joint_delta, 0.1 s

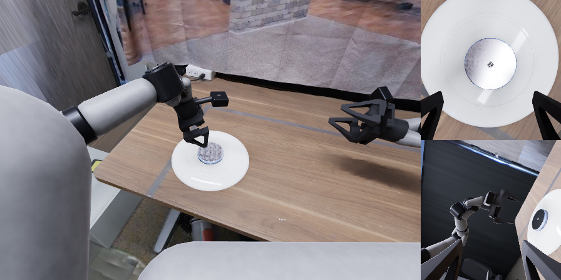R joints -9 84 -15 -100 107 45 -68, 470 -259 215, 34 94 8, 34 -4 -94, 60. L joints -38 44 -42 -119 -6 60 -68, 507 91 116, 7 -33 -94, -98 -21 0, 88. Torso joints 694. Base. Camera 64 60 544, 70 0 -72, 0 -100 0

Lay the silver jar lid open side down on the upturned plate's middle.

done
